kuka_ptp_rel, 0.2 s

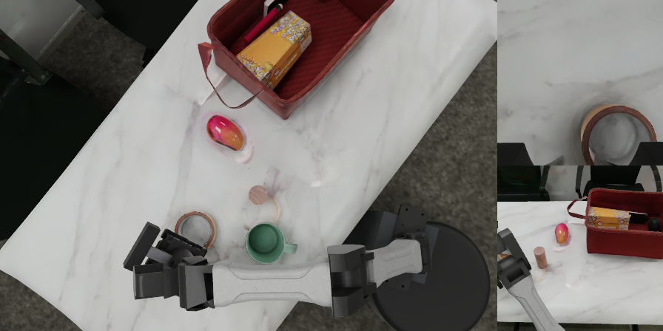R joints 21 136 127 -59 13 30, 488 168 63, 41 -8 -91, -20 -98 0, 34. Camera 391 17 944, 3 -10 -99, -95 -31 0

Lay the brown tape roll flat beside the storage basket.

PTP_REL {A1 -0.12, A2 0.63, A3 -0.69, A4 1.41, A5 -0.03, A6 -0.07}
GRIP(34.6)
